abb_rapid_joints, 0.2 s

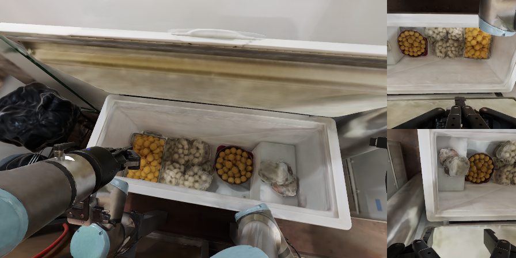R joints 30 -109 110 -100 -69 -58, 395 -521 963, 39 5 -92, 0 100 6, 77. L joints 3 -135 108 -63 -62 -87, 266 162 1039, 47 3 -88, 0 100 3, 1. Camera 182 -47 1456, 36 12 -92, 15 -99 -7
T_ROB_R: MoveAbsJ [30.0,-109.1,109.9,-100.3,-68.9,-57.5], vmax, fine, tool0;
T_ROB_R: g_MoveTo 77.5;
T_ROB_L: MoveAbsJ [2.7,-135.2,108.2,-62.9,-61.9,-86.5], vmax, fine, tool0;
T_ROB_L: g_MoveTo 1.0;

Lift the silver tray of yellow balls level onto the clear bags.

T_ROB_R: MoveAbsJ [32.0,-107.3,111.7,-103.1,-70.3,-55.7], vmax, fine, tool0;
T_ROB_R: g_MoveTo 77.6;
T_ROB_L: MoveAbsJ [4.3,-132.0,108.5,-66.6,-62.5,-85.0], vmax, fine, tool0;
T_ROB_L: g_MoveTo 0.3;
